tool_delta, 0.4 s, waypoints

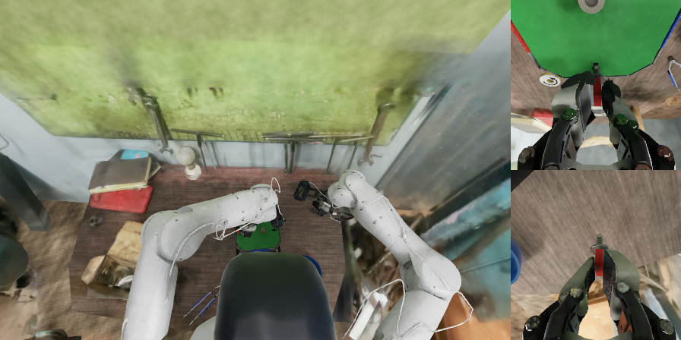R 260 1061 424, -22 97 11, 43 0 90, 8. L -21 1073 341, -24 97 -4, 10 -1 -100, 8. Camera 1211, 2 87 49, 100 -2 0

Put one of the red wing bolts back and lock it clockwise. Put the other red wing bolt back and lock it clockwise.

R500500500500500500492 L501500503500500500492
